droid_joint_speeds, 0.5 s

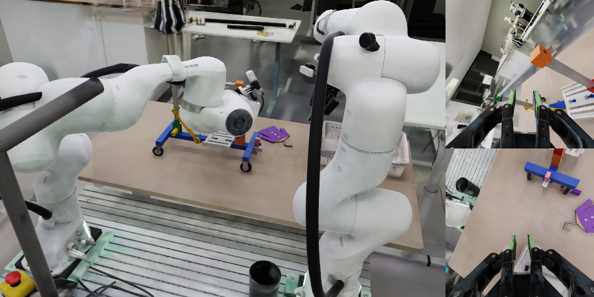R joints 6 -1 -2 -114 19 92 -116, 447 -287 188, -36 31 -88, 85 50 -18, 23. L joints 21 -48 -81 -127 36 121 -40, 364 16 281, 88 42 -22, 3 -51 -86, 31. Camera -731 -326 829, 80 24 -55, 29 -96 0

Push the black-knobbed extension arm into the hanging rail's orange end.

[-0.07, -0.14, -0.04, -0.29, 0.06, 0.39, 0.53, 0.72, -0.20, 0.00, 0.19, -0.10, -0.21, 0.25, -0.43, 0.64]
